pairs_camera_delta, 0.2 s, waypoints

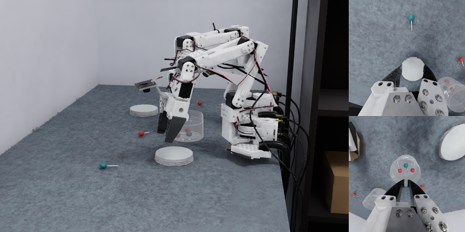R 12 -26 1164, -2 95 30, -63 22 -74, 13. L -17 41 1007, -23 94 23, -32 -30 90, 51. Camera 389, 0 -96 -28

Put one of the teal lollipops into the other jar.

R: position x=+1 y=-6 z=-5 rotation rx=+0.3 ry=-4.2 rz=-1.7 grip=+1 | L: position x=-1 y=-2 z=-1 rotation rx=-0.1 ry=-0.1 rz=+0.2 grip=-1
